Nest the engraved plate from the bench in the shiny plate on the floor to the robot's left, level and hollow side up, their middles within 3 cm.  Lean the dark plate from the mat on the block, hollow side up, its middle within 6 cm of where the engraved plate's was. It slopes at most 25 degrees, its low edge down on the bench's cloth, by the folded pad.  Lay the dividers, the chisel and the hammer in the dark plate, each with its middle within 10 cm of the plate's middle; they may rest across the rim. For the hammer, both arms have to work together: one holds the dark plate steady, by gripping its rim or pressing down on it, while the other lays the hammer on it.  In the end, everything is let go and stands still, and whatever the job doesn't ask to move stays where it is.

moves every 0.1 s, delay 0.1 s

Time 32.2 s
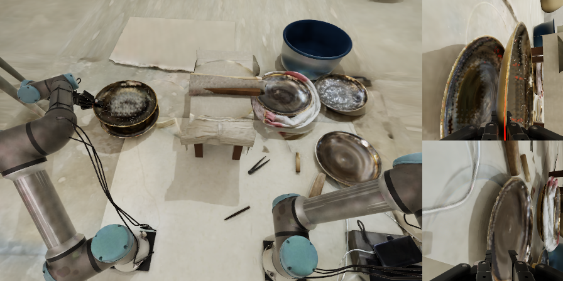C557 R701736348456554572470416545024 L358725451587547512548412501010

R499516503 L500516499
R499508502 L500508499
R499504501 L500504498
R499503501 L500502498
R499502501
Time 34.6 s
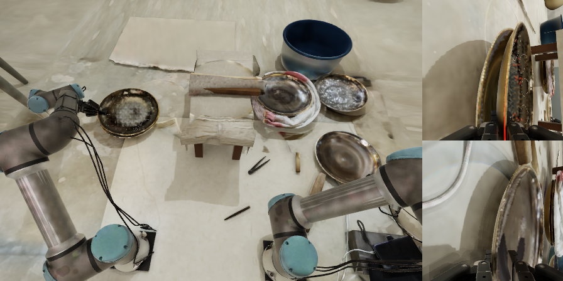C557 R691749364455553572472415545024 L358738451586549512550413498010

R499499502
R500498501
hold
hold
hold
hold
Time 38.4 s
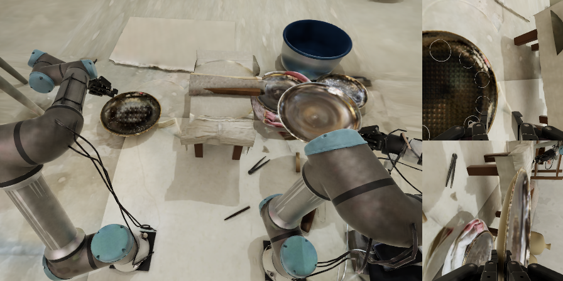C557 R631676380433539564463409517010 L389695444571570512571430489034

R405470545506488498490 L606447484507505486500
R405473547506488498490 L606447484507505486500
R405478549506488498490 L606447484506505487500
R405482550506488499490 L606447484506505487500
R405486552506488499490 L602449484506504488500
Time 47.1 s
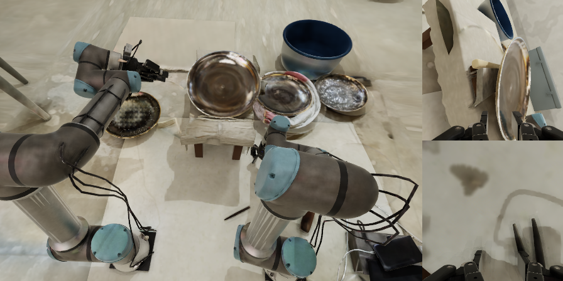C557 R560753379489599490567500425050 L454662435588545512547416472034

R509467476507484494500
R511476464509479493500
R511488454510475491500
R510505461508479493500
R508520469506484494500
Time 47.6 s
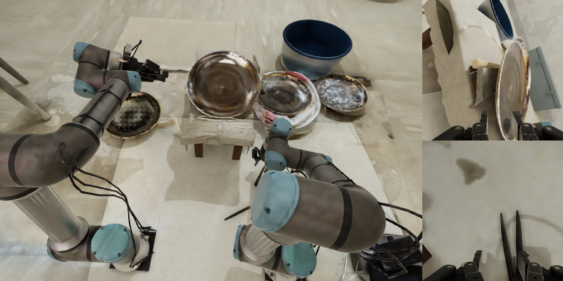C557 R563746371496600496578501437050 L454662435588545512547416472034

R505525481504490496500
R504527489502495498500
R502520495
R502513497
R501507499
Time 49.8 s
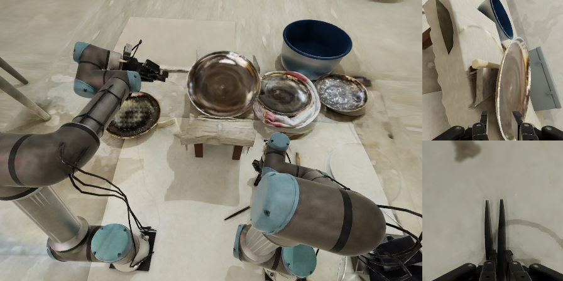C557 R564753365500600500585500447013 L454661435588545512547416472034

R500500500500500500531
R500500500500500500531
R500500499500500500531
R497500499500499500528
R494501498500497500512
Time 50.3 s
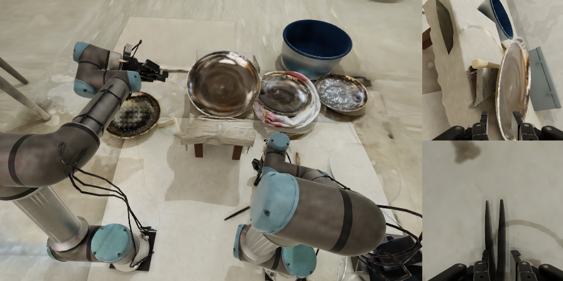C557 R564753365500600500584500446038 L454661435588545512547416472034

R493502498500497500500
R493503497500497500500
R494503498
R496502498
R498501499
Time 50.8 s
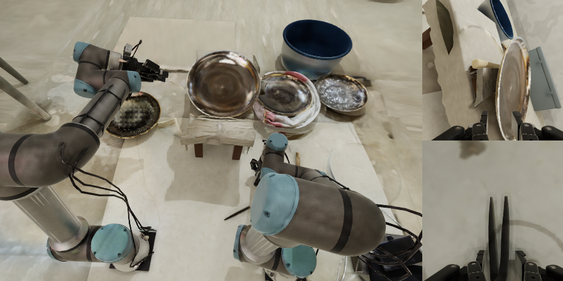C557 R563753365500600500586500448044 L454661435588545512547416472034

hold
hold
hold
R499501499500499500460
R499501499500499500460
R500501500500499500460
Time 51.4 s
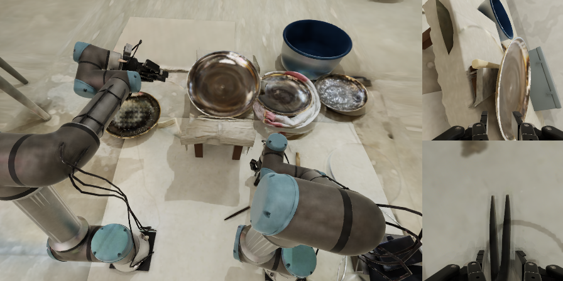C557 R562754365500600500586500449044 L454661435588545512547416472034

hold
R500501500500500500464
R500500500500500500478
R500500500500501500478
R500500500500501500478
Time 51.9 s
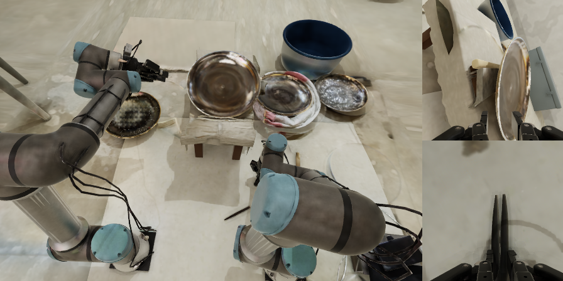C557 R562754365500600500586500450021 L454661435588545512547416472034

R503489499
R506478497
R516455494500500500490
R525436492501499499490
R528416495503496499490
R529402498504494499490
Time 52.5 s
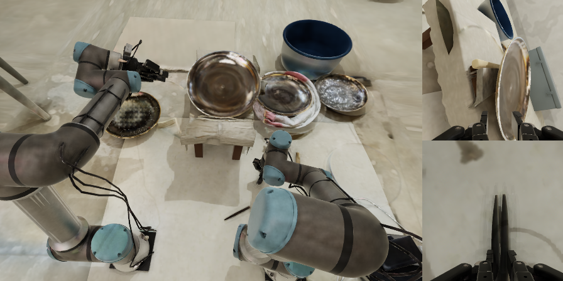C557 R565745364500600500586500450021 L454661435588545512547416472034

R527393502506492499490
R524387505507491499490
R519385510508490498490
R515384514508490498490
R505385523509489498490
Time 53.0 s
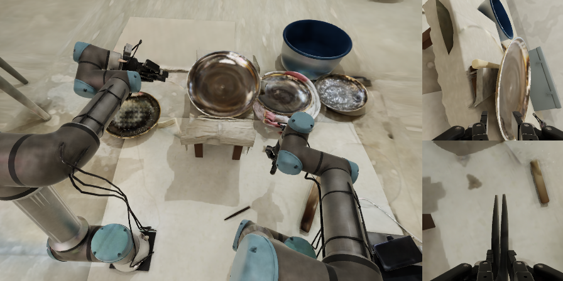C557 R573714365501600506590501457021 L454661435588545512547416472034

R497387532509488498490
R482396544509487497490
R470403554510486497490
R456419565509487497490
R446431572509487497490
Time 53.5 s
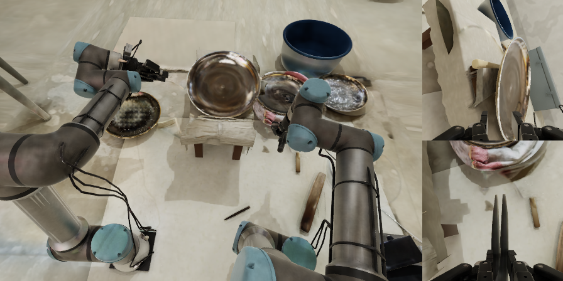C557 R571682376502599515595502469021 L454661435588545512547416472034

R436447578509488497490
R430458582508488497490
R425467584508489497490
R422473585508489496490
R423480585508490497490
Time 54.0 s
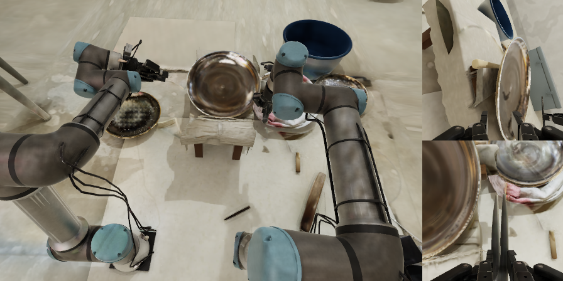C557 R553667399503597524598501482021 L454661435588545512547416472034

R423485585508490497490
R436505577506492497490
R449522568505494498490
R466534552503496498490
R480539538502498499490
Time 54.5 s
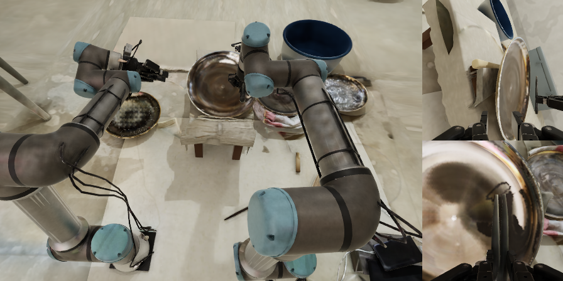C557 R532665423503595531600499492021 L454661435588545512547416472034

R490535525
R496530517
R499521510
R500513505
R500507503
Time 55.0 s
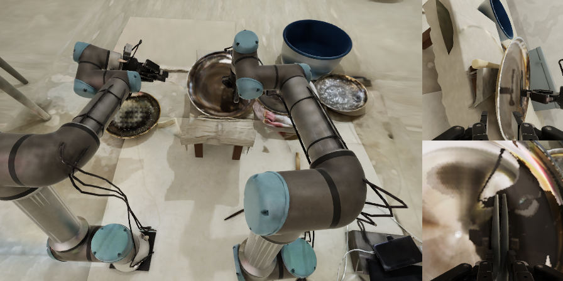C557 R529675431504595532600498493021 L454661435588545512547416472034

R500503501
hold
hold
hold
hold
R500500500500500500523
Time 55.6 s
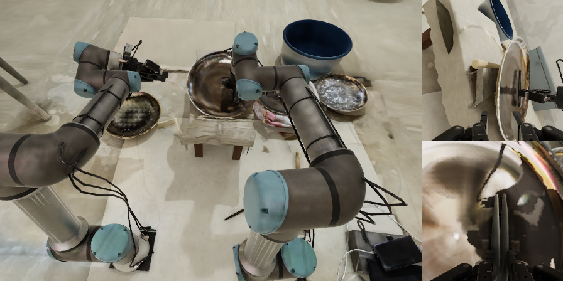C557 R529676431504595532600498493021 L454661435588545512547416472034

R500499500500500500523
R500497499500500500523
R500494498500500500523
R500485495500500500522
R499476492500500500507
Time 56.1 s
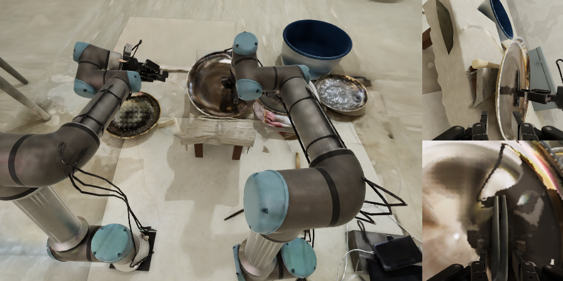C557 R529676431504595532600498493040 L454661435588545512547416472034

R499462479500501501500
R498452467500503501500
R498460443498508503500
R497470423497513504500
R497488405495518505500
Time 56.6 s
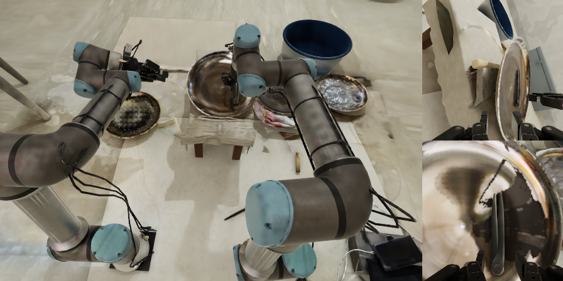C557 R528666424504595531600499490044 L454661435588545512547416472034

R498503394494522506500
R498515388493524506500
R498523385493525506500
R499531385492526506500
R499536386492526506500
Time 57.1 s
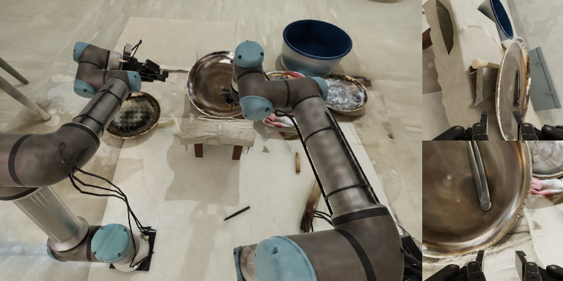C557 R527667393504597525595504468044 L454661435588545512547416472034

R499544389492527506500
R499550392492527506500
R499558396492528506500
R499564399492528506500
R499572405492528505500
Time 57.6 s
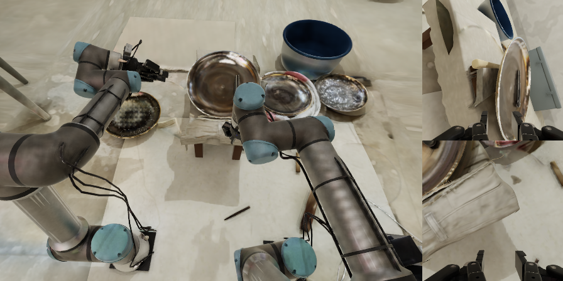C557 R527680360504599515582506443044 L454661435588545512547416472034

R499577409492528505500
R499584415492527504500
R500588421492527504500
R500593430493525503500
R500596438493524503500
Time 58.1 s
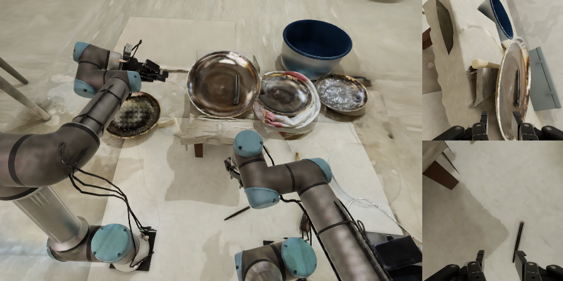C557 R527703333502600506562503422044 L454661435588545512547416472034

R500595452495519502500
R500593463496515502500
R500579476497509501500
R500567485498506501500
R500546491499503501500
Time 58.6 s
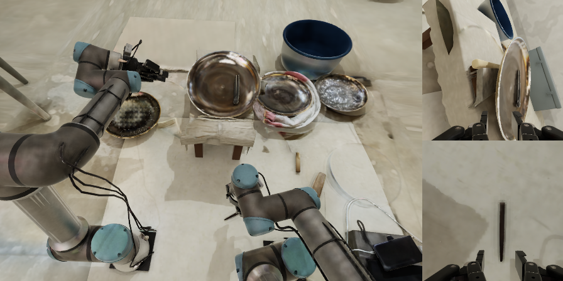C557 R527731320501600501546500411044 L454661435588545512547416472034

R500528495
R500515497
R500507499
R500503499
hold
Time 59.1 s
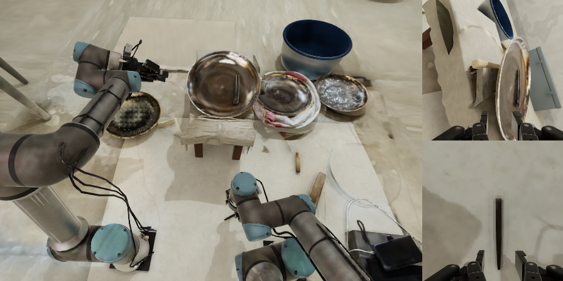C557 R527740318500600500544500410044 L454661435588545512547416472034

hold
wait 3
R507509504500499500500
R515518508500498499500
R519530509
R521539510500497499500
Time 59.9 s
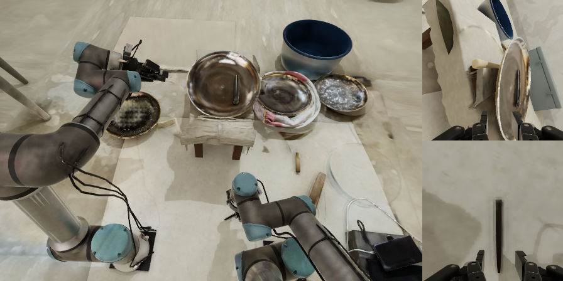C557 R528742319500600500545500411044 L454661435588545512547416472034

R516538507
R511535504
R506524502
R504516501
R502508500
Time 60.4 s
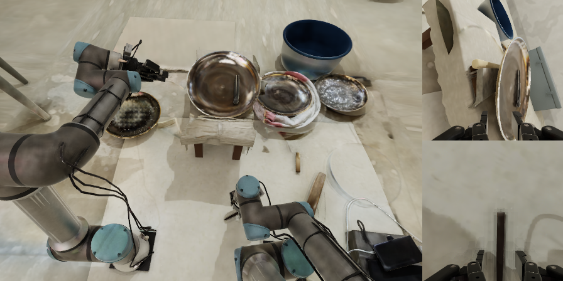C557 R532752321500600500547500412044 L454661435588545512547416472034

R501504500
R501502500
hold
hold
hold
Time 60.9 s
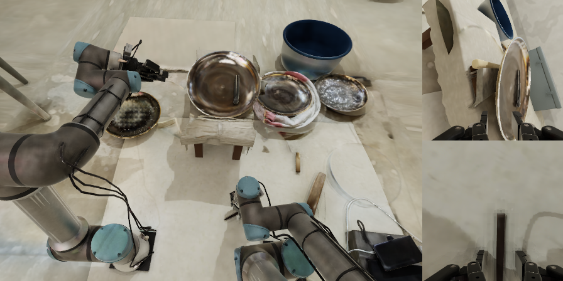C557 R533753321501600500547500412044 L454661435588545512547416472034

hold
hold
R500500500500500500460
R500499500500500500460
R500499500500500500460
hold
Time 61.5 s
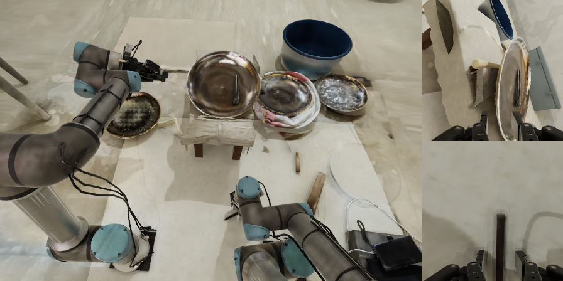C557 R533754321501600500547500412040 L454661435588545512547416472034

R500499500500500500464
R500499500500500501479
R500500501500500501490
R499500501500500501490
R499500500500500500490
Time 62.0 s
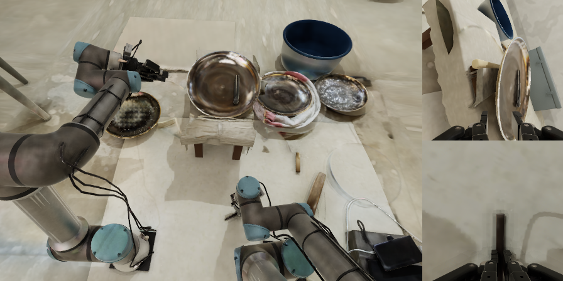C557 R533753321501600500547500412010 L454661435588545512547416472034

hold
R500489500
R500478500
R499454503500499500490
R498435506501497500490
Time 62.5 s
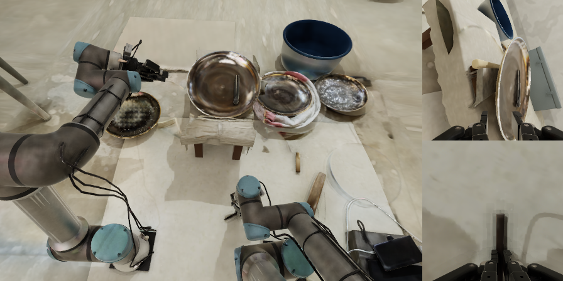C557 R533751321500600500547500412010 L454661435588545512547416472034

R495417516502493499490
R493405523503489499490
R490399531505485498490
R489395536505483498490
R488394540506481497490
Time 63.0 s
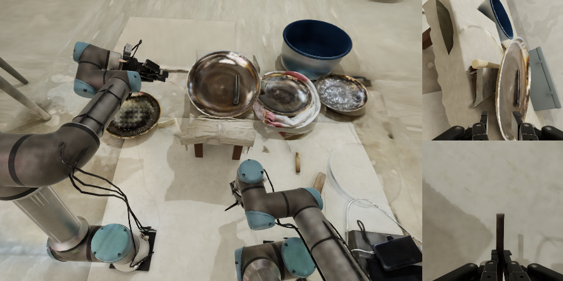C557 R531727327501600502554501416010 L454661435588545512547416472034

R487394542506480497490
R485397546506479497490
R484399550506479497490
R482404558507478497490
R480409564507478496490
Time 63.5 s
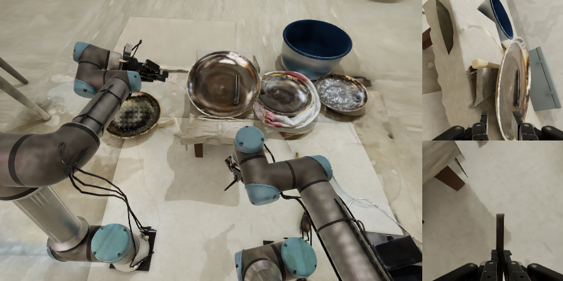C557 R527696340502600509570505429010 L454661435588545512547416472034

R477416573507477496490
R475423579507477495490
R472433587507477495490
R470442592507477495490
R469454598507477495490
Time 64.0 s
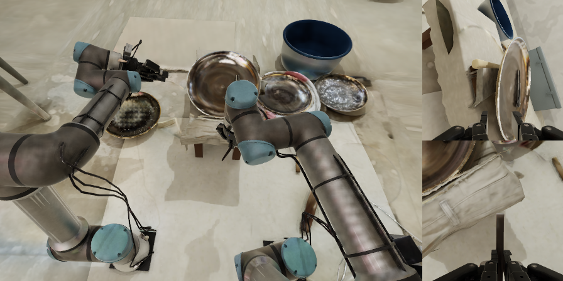C557 R520671362503598517585506448010 L454661435588545512547416472034

R467463602506477494490
R466473606506478494490
R466482608506478494490
R465489609506479494490
R465495610506480494490
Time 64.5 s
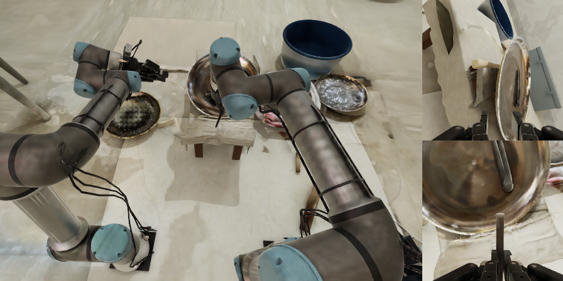C557 R510660393504597524595504469010 L454661435588545512547416472034

R466503607506481495490
R468510604506482495490
R475525589505486496490
R481538576504489497490
R488543555502493498490
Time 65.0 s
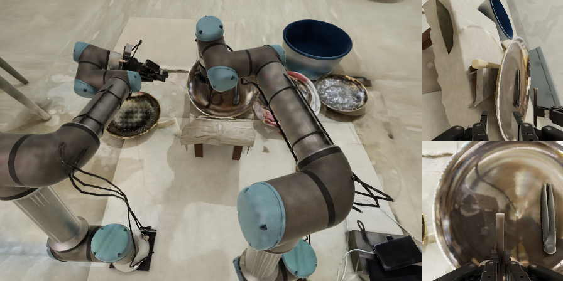C557 R500662424503595530599500488010 L454661435588545512547416472034

R494544539501496498490
R498537526
R500531517
R501523510
R501515506
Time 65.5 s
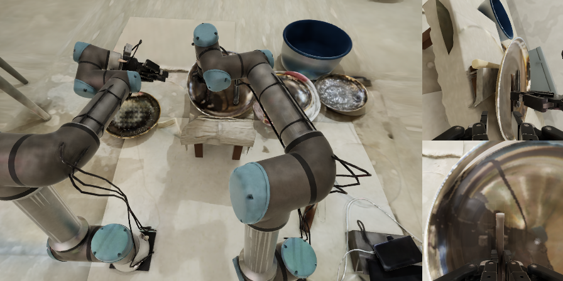C557 R498673435503595532600499493010 L454661435588545512547416472034

R501509503
R501505502
R501503501
R501502501
hold
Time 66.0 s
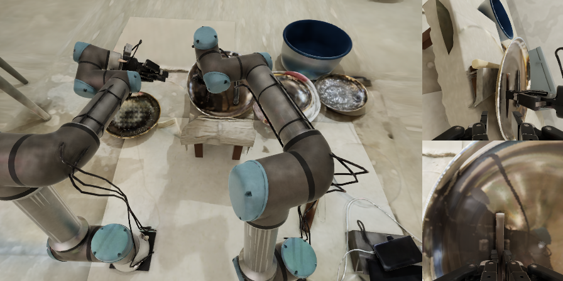C557 R498676436504595532600499493010 L454661435588545512547416472034

hold
hold
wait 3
R500499499500500500534
R500499499500500500534
R500496498500500500534
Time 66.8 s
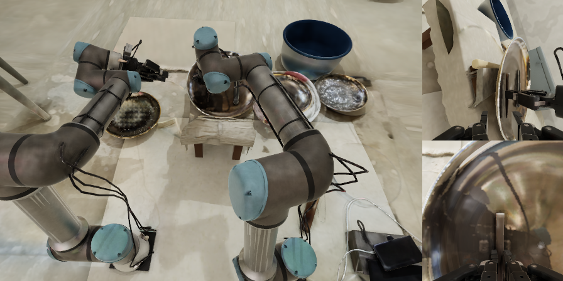C557 R498676437504595532600498493010 L454661435588545512547416472034

R500493497500500500534
R499483494500500500530
R499473491501500500514
R507458479500500501500
R514448467500501501500
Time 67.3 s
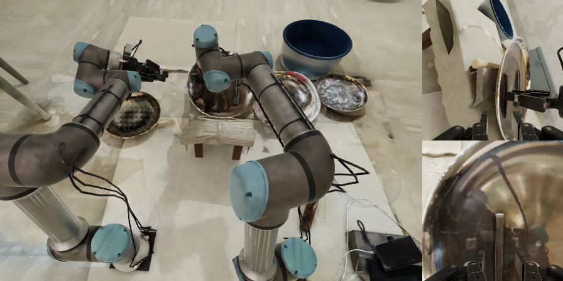C557 R499673435504595532600498493044 L454661435588545512547416472034

R536456451498503502500
R555468438497505502500
R572485429495507503500
R582498423494508503500
R587507420494508503500
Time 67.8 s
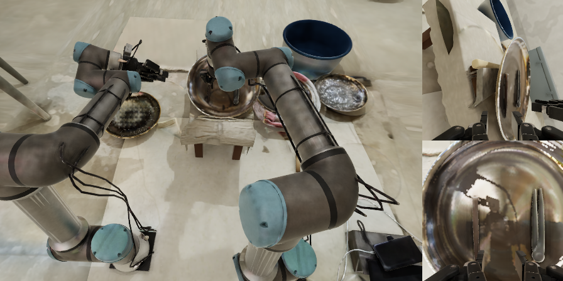C557 R510662421504596529599500489044 L454661435588545512547416472034

R590514419494508503500
R590520419494509503500
R590525419493509503500
R589531420493509503500
R588536421493509503500
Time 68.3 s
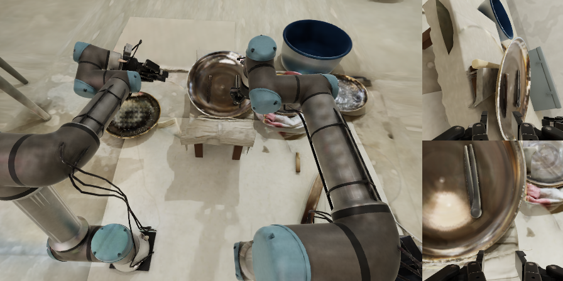C557 R538666397503597523598501480044 L454661435588545512547416472034

R587541422493509503500
R585546423494509503500
R583551425494509502500
R582555426494509502500
R580560428493509502500
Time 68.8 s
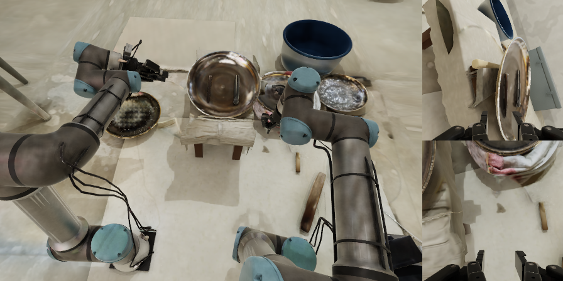C557 R565679374502599515596502471044 L454661435588545512547416472034

R578564430493509502500
R576568431493509502500
R575571433494509502500
R574572434494509502500
R574573434494509502500
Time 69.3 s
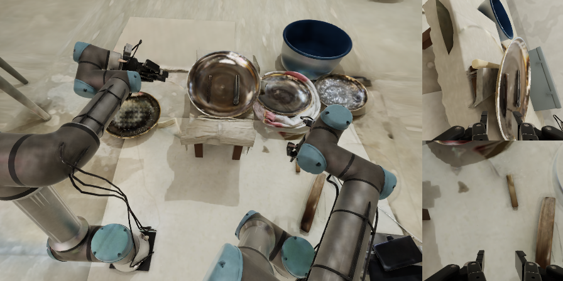C557 R589698353502600508592501462044 L454661435588545512547416472034

R571575436494509502500
R569577437494509502500
R557580448495507501500
R545584458496506501500
R529576472497504501500
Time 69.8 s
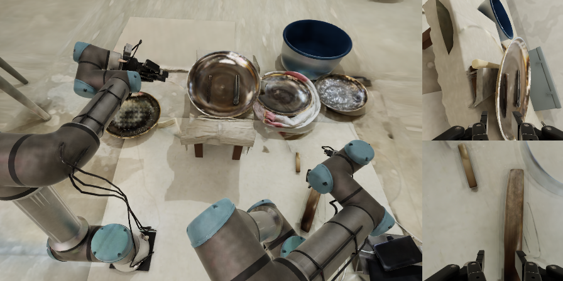C557 R610721335500600502589501454044 L454661435588545512547416472034

R517567482
R509546490
R504529495
R502516498
R501508499
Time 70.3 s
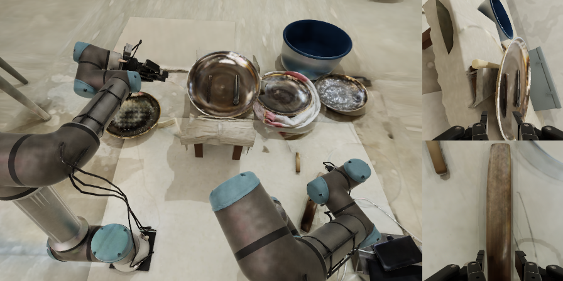C557 R616739330500600500587500451044 L454661435588545512547416472034

R500504499
R500501500
hold
hold
hold
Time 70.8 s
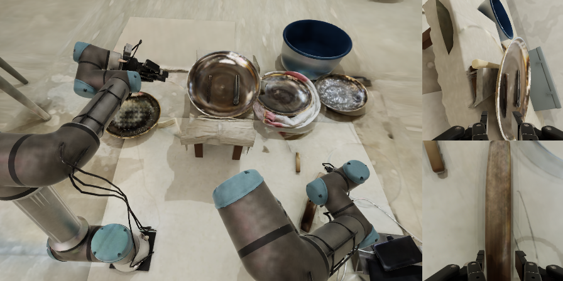C557 R616740329500600500587500451044 L454661435588545512547416472034

R501494504500500499528
R503488508501499499528
R504483511501499499528
R505479513501499500528
R504483511500500500520
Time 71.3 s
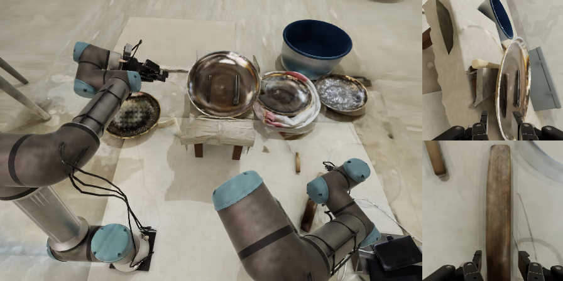C557 R616738331500600500587500451059 L454661435588545512547416472034

R502488508500500500505
R501493505
R500496503
R500498501
hold
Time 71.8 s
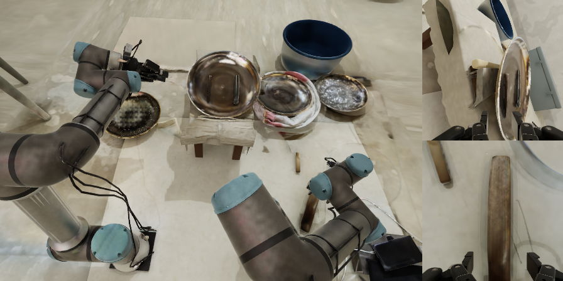C557 R617735333500600500587500451072 L454661435588545512547416472034

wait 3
L510504502
L520508504501500500500
R502509501 L535515507
R503518502500499500500 L548522510502499500500
R504531503 L552524510
R504541503500498500500 L553525510
